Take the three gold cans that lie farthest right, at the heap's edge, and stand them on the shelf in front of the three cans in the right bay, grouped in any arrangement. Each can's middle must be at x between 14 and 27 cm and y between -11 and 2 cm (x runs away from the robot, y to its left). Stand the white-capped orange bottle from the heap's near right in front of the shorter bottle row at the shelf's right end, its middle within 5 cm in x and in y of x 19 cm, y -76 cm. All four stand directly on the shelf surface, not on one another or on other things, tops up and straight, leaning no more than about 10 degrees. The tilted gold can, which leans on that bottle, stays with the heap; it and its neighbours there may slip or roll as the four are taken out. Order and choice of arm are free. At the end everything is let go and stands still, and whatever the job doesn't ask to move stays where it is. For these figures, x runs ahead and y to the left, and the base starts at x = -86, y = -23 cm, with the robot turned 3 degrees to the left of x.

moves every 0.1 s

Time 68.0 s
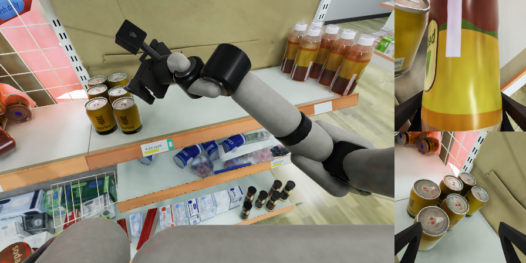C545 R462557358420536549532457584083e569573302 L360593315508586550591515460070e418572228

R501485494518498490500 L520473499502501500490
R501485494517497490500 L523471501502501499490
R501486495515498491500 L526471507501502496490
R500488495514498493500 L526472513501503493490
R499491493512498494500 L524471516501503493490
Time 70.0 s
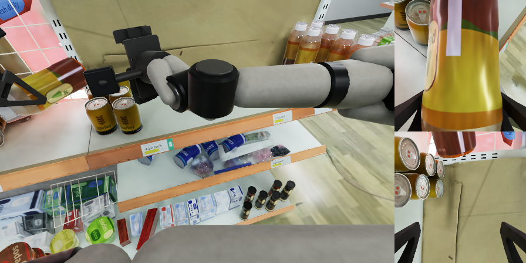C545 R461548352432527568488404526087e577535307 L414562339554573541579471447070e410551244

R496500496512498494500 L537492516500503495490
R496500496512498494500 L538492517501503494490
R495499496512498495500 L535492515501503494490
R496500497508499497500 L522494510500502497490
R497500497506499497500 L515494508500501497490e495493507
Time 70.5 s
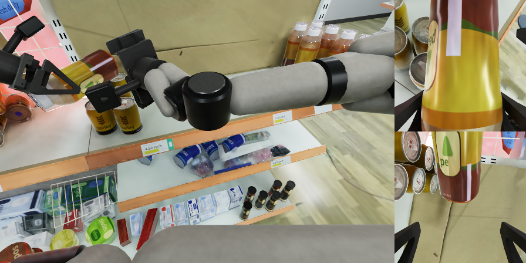C545 R460549352433523571477403509087e575529307 L431561346562569537574463444070e410547251

R497499497507499497500 L516494508501501496490e494492506
R498500497506499497500 L518486507503502497490
R498500497505499498500 L516477507506502498490
R498500497505499499500 L512486507504501498490
R498501498504499499500 L510493505
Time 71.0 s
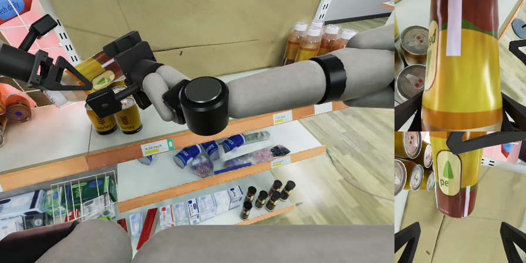C545 R460550351434520572473404502087e573526307 L437561349565567536572460444070e409544253

R498500498504499499500 L509494504
R497499497504499499500 L509493504502501498490
R497500497503498499500 L509494505502501498490
R498500497503498499500 L508494505
R499500498503499499500 L506494503
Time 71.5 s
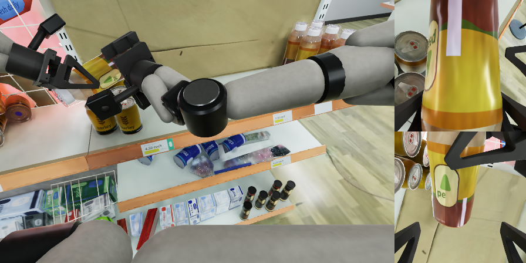C545 R459549351434519573471404499087e573525306 L440561350566566535571459443070e409543255

R498501497 L503493502
R499500498 L502493501
L502493502
L502493502
L502493501
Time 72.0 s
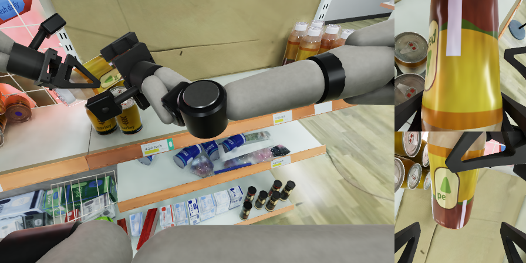C545 R459549351434518573470405497087e572525306 L441560350567566535571458443070e409543255

L501494501
L501495501
L500497501
hold
hold
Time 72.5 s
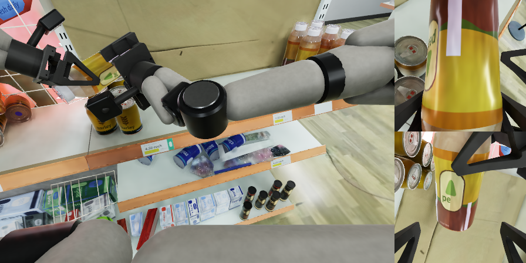C545 R459549351434518573470405497087e571525307 L441559351567565536571459443070e409543255

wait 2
R490506509498502502500
R480510519495503504500
R477511521495503504500
R479508518496502503500
R480508515
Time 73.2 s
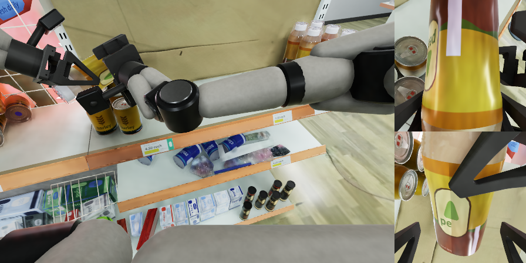C545 R451553359436518575474403501087e563531309 L441559351567565536571459442070e409543255

R482506517
R485505515
R488504512
R493503506499499500464
R497502502499499500464
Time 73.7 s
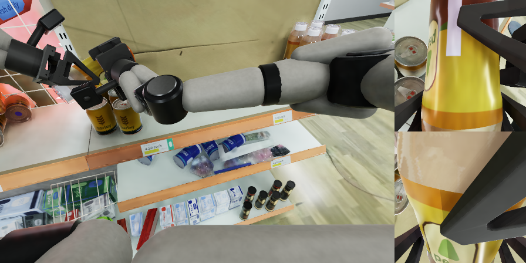C545 R446554364436519574474403502071e558533310 L441559351567565536571459443070e409543255

R499501501499500500477
R500502501499500500484
R500502501499501500484
R500502501499501500484
R500502501 L501501500500500499514
R500502501 L501502500500500499514
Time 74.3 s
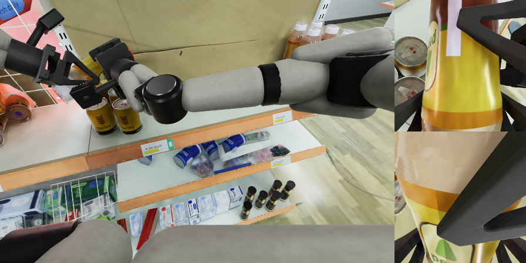C545 R446555365436520574474404503068e558533310 L441558351567564537571460442076e409543255

L501502499500501499512
R499496500 L500507498
R499493500 L501508498
R499494500 L501506498
R499494500 L500506498
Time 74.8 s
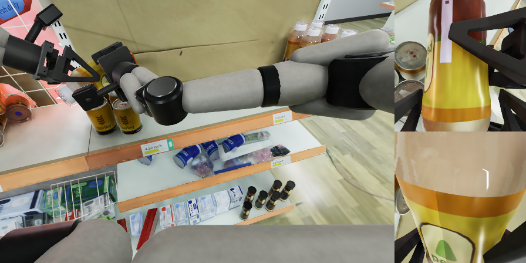C545 R446557365437521574473404505068e558534310 L441557351568564537570460441082e409543255

R499495500 L490496492
R499496500 L480485487
L477480487
R513502506499503505490 L480482481
R526503512498506510490 L479488474
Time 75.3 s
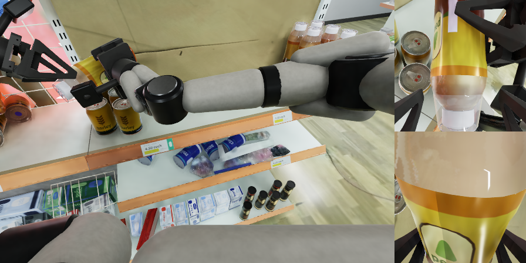C545 R447554365436516575479402504068e559535310 L432551344568564536570459441082e409544252

R532507515497507510490 L482494473
R534512517496508509490 L491499486
R534509516496508511490 L497502496
R528506512497506510490 L499503500
R529509512497506510490 L499503500
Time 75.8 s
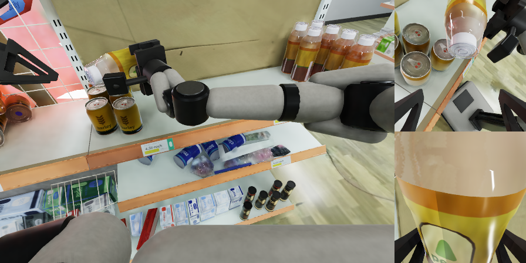C545 R462555373444509582496400508068e568544309 L429549338569563536569459441082e409547248

R532509513496507512490 L499503500
R529508512496506510490 L499503500
R529509512497506510490 L500502500
R529508511497506512490e513536488
R526508510497506510490e511537487
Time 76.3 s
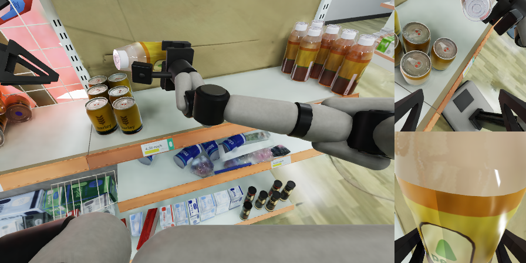C545 R480556381456500590519402509068e576558305 L429549338568563536570459441082e409547248

R525512509495505510490
R527512509495505511490
R525506509497505510490
R525507509497505510490e503531485
R525507508497504513490e501537481
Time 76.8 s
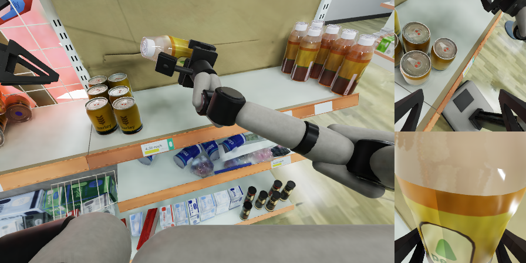C545 R495558388468497595538408510068e579571299 L429549338568563536570459441082e409547248

R522509507497504511490
R520511505497504510490
R524506505497504512490
R523503506498504511490e494528482
R522506505498504511490e490531480
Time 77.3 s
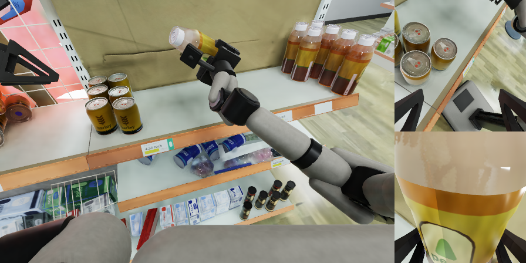C545 R510560393480495598553415506068e579581292 L429549338568564536570459441082e409547248

R521510504497503513490
R518507503498502512490
R521503503499504512490
R522502503499504513490e484522484
R520502503499503511490e482522484
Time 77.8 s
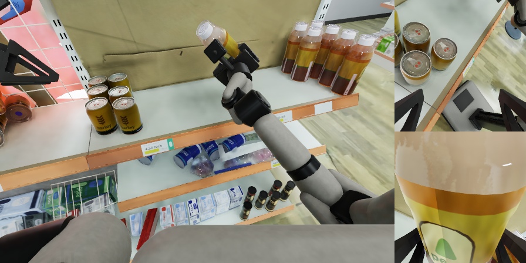C545 R526563397493496600569428502068e574592285 L429549338568564536570459441082e409547248

R519506502498503511490
R519507502498502513490
R519503502499503512490
R521501501500504512490e482513490
R521502501500503513490e478513490
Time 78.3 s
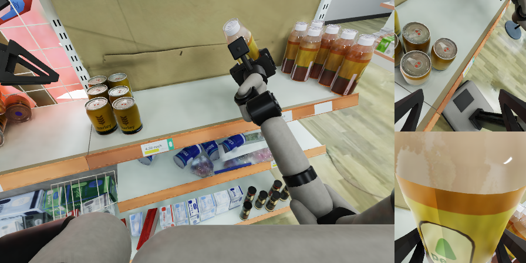C545 R543568400507500600582443494068e567599279 L429549338568564536570459441082e409547248

R521503502500503511490
R519504502499502511490
R519502502499502513490
R520501502500503512490e481505498
R519502502500503512490e479504499
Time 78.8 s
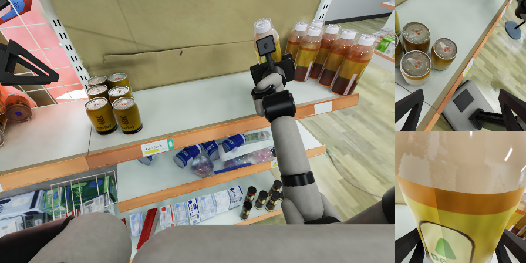C545 R560572401519506598590459485068e559601277 L429549338568564536570459441082e409547248

R519503503500503513490
R519500503501502511490
R518501504501502511490
R519503505500503512490
R518503506500503511490
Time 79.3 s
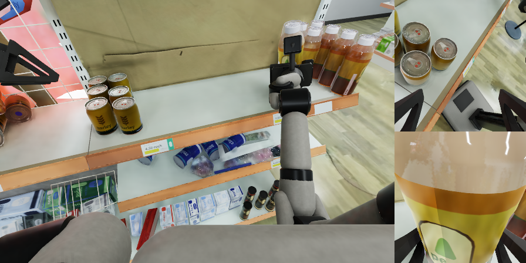C545 R577576401531514594593476473068e553601279 L429549338568564536570459441082e409547248

R517501507500502511490
R520499508501502512490
R519497508502502511490
R518498510502500509490
R518499512502499507490
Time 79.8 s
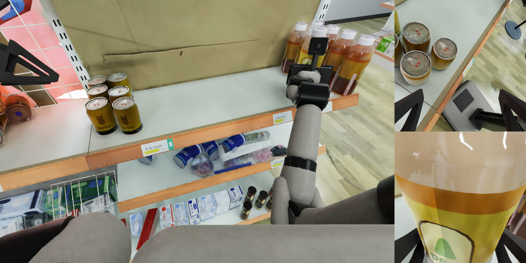C545 R592580402538522590593490464068e549598284 L429549338568564536570459441082e409547248

R514497512502498506490
R517496512503497503490
R518496515504496501490
R511494514504496500490
R508498514504496499490
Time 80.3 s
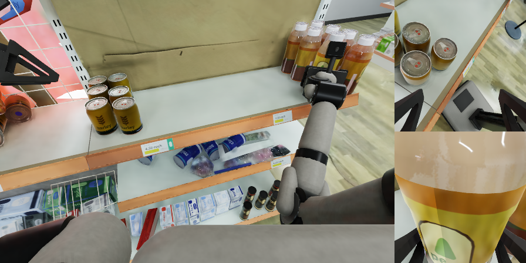C545 R608586405540525588592495460068e553594288 L429549338568564536570459441082e409547248

R507503516505495499490
R500505513504495499490
R495502507503496499490
R492499506503496500514
R491498505502496500513
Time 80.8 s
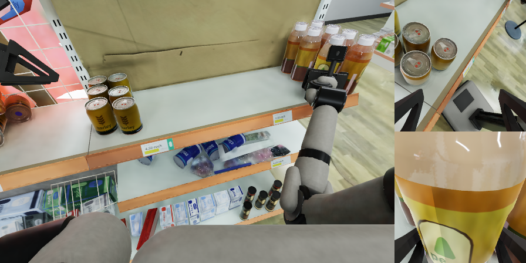C545 R610588408538522590592495462073e555594289 L429549338568564536570459441082e409547248

R491498505502496500511
R492501504501496500500
R491502504500496501500
R491503504500496501500
R494503503
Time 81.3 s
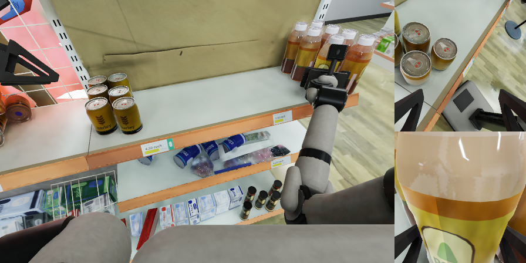C545 R610587408537522590593496463079e555594289 L429549338568564536570459441082e409547248

R496502502
R492496492
R489489482
R490487478
R493493481
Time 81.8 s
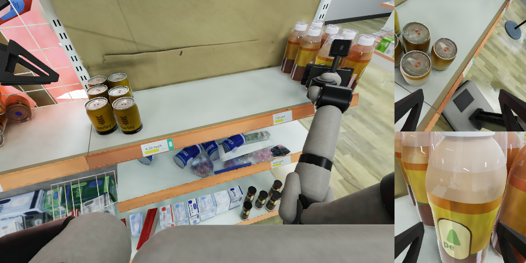C545 R606581402535520591594496465079e554597285 L429549338568564536570459441082e409547248

R494497484
R496500491
R497500493
R497499492
R497497492
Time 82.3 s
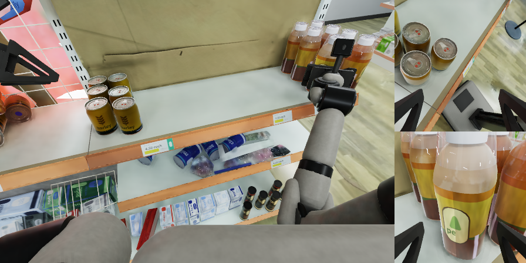C545 R604579398535521591594496465079e553599282 L429549338568564536570459441082e409547248

R497498493
R497500494
R497499494
R498499493
R499500495
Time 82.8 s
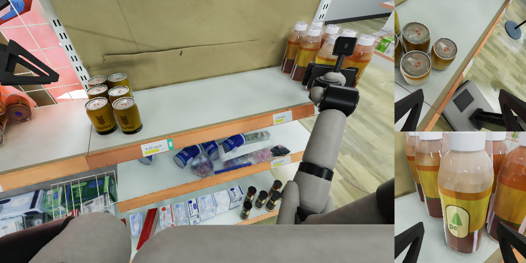C545 R602577395535521591594497465079e552600281 L429549338568564536570459441082e409547248

R500502498
R500503499
R500503499
R500503499
R500503499
hold
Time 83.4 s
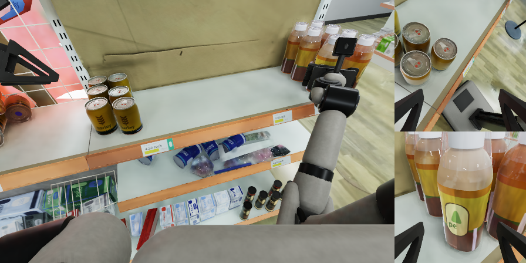C545 R602577395535521591594496465079e552600281 L429549338568564536570459441082e409547248

hold
hold
hold
hold
hold
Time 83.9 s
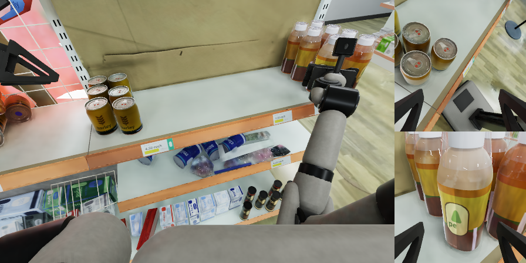C545 R602577395535521591594496465079e552600281 L429549338568564536570459441082e409547248

hold
hold
hold
hold
hold
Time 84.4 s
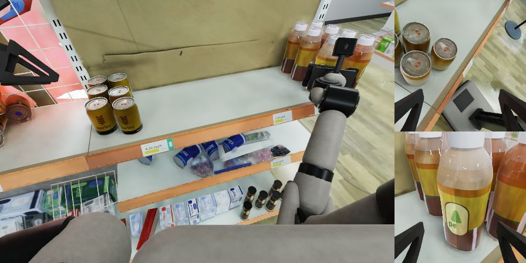C545 R602577394535521591594496465079e552600281 L429549338568564536570459441082e409547248

done
